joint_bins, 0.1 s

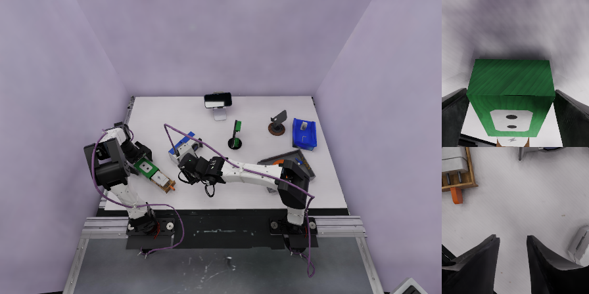R joints 70 108 84 -28 17 20, 196 129 123, 48 47 -74, 69 -72 -1, 29. L joints 21 108 69 -52 0 -33, 286 390 21, -1 0 -100, 81 -59 -1, 85. Camera -173 11 951, 52 -1 -85, -1 -100 0

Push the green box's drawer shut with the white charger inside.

131 133 129 133 128 128 84 128 128 128 128 128 128 254
